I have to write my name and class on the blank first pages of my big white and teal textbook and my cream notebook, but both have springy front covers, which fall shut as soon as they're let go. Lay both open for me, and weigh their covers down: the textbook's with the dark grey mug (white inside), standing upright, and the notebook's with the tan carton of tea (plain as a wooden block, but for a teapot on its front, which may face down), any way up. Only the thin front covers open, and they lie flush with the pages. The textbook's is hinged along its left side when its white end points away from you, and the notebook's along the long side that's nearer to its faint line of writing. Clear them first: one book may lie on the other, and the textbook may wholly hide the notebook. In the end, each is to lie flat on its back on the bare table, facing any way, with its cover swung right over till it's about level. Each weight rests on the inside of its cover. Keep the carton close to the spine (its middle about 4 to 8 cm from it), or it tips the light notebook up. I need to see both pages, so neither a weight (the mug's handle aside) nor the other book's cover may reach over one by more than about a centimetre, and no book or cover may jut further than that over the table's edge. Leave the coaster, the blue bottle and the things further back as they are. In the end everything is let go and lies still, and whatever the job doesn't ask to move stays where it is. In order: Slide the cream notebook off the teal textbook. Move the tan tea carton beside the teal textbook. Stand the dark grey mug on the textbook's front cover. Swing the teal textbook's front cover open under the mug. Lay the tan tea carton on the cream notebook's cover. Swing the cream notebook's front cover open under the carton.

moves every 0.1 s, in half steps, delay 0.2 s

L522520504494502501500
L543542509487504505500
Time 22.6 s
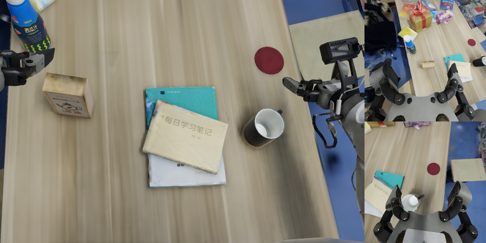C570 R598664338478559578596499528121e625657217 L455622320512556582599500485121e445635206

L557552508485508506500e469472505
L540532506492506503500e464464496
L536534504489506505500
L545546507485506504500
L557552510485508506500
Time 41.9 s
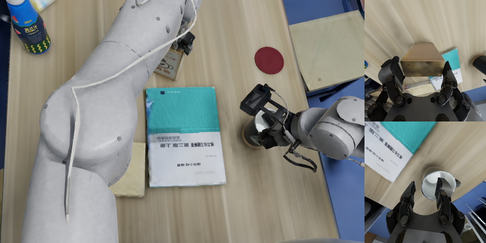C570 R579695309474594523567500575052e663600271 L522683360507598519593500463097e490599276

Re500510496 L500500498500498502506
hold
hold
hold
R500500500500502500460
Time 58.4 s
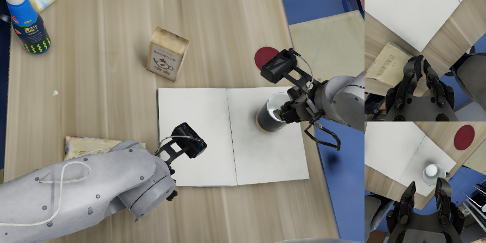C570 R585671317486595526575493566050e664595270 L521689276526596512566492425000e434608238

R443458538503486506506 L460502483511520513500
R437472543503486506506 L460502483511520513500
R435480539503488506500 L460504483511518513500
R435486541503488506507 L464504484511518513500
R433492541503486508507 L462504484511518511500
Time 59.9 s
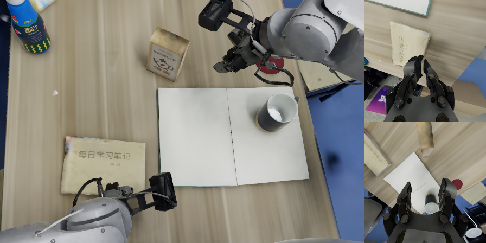C570 R547661342465591524553498585072e637597288 L497693267508594532524529407000e424598222

R453498523502494504507 L479508488505510509500
R444500534501490506507 L475510491511516509500
R435500537501488508505 L470514485509516511500
R453498525502492504500 L477510487505510509500
R462502520502494504500 L483508492503508506500
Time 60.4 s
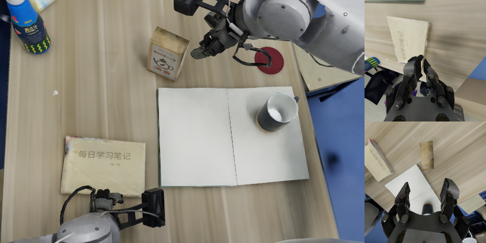C570 R534661350459589521545499589081e625599291 L491694265505592539509539408000e423596217

R464506520502494504500 L483508494505508507500
R468508519502496504500 L483510494505508507500
R472506513500496502500 L487508492504506504500
R479506510500496502500 L489506495502504504500
R481504508 L488504497502504504500
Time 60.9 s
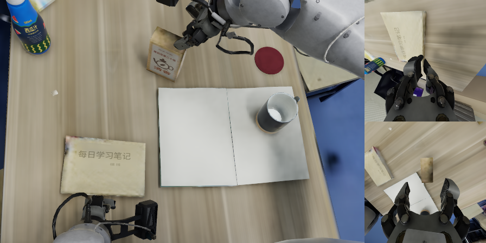C570 R526662355456587520540500591081e614599292 L487696264503590544499544410000e422595214

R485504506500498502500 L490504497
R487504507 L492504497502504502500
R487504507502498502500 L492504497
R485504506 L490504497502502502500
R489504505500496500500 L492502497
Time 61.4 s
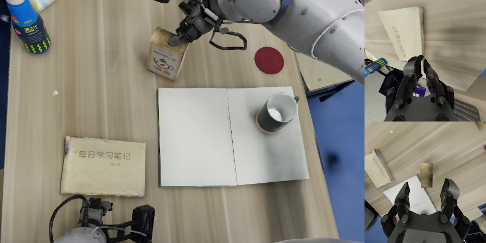C570 R523663357454587519539500592081e609599292 L485697263503589545495545411000e422595213

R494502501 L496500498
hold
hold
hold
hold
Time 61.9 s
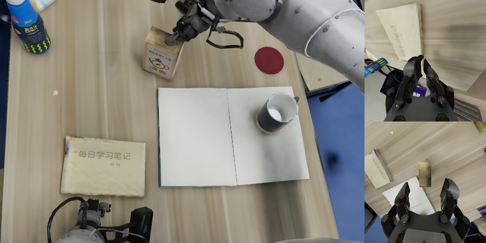C570 R521664358454587518537500593081e606600292 L484698263503589546494546411000e422594212

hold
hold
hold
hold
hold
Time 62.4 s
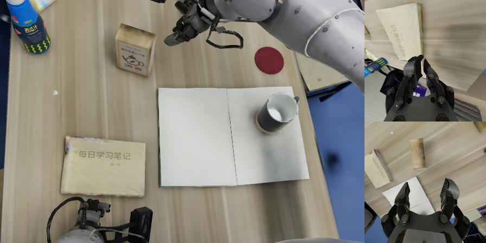C570 R521664358454587519537500593081e606600292 L484698263503589546494546411000e422594212

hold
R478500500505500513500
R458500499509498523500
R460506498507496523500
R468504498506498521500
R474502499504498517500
